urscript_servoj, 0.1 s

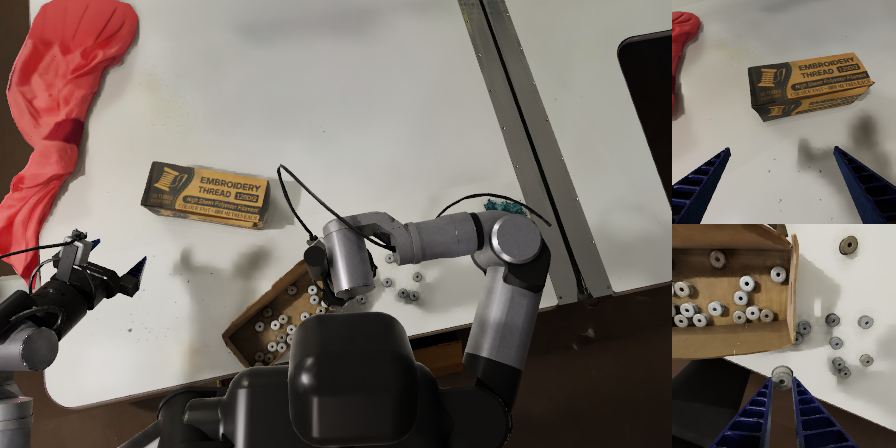R joints -96 -44 67 -120 -98 93 -31, 246 -52 139, -1 -1 -100, 64 -77 0, 20. L joints 46 67 57 -122 109 50 119, 339 417 222, 74 -31 -60, -39 -92 -1, 103. Camera 71 -1 1221, 29 -2 -96, -5 -100 1
servoj([-1.6818, -0.7741, 1.1729, -2.0898, -1.7094, 1.6156, -0.5375]) # right
rq_move(205) # right
servoj([0.8008, 1.1709, 0.9999, -2.1300, 1.9008, 0.8810, 2.0705]) # left
rq_move(0) # left

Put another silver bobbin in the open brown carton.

servoj([-1.7639, -0.6667, 1.2309, -1.9654, -1.7230, 1.5797, -0.5335]) # right
rq_move(233) # right
